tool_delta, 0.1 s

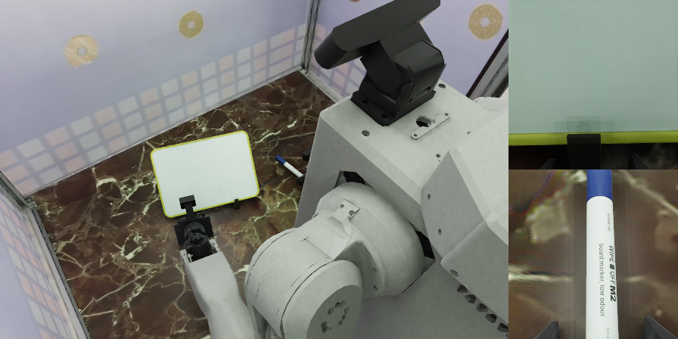R 188 1015 722, -51 68 53, 72 1 69, 42. L -167 1015 558, -22 60 76, 96 -1 29, 35. Camera 1030, 2 80 59, 100 -2 0

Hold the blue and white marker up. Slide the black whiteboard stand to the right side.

R501499502500500500458 L502500503501500501465
